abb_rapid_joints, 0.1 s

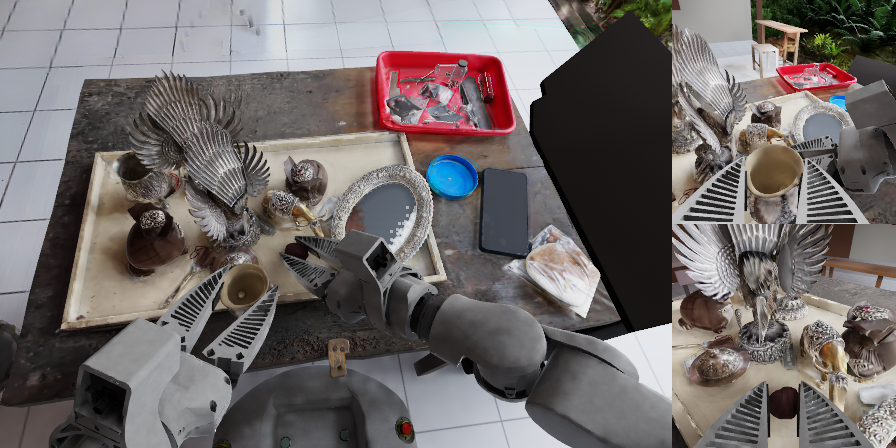R joints -34 -44 -78 -85 61 -11 2, 431 11 28, 61 62 -50, 71 -71 -1, 29. L joints 87 19 9 -136 -22 67 -4, 335 68 144, 78 -40 -48, -46 -89 0, 54. Base. Camera 183 1 568, 47 -10 -87, -11 -99 5
T_ROB_R: MoveAbsJ [-34.5,-43.6,-78.3,-84.9,61.5,-11.0,2.2], vmax, fine, tool0;
T_ROB_R: g_MoveTo 28.7;
T_ROB_L: MoveAbsJ [86.6,19.2,8.6,-136.5,-21.7,67.0,-4.0], vmax, fine, tool0;
T_ROB_L: g_MoveTo 54.1;
Set_base [0.0,0.0,0.0];

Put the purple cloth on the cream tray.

T_ROB_R: MoveAbsJ [-34.6,-43.6,-78.4,-84.9,61.3,-11.0,2.2], vmax, fine, tool0;
T_ROB_R: g_MoveTo 24.1;
T_ROB_L: g_MoveTo 35.6;
Set_base [-0.1,-0.2,0.0];
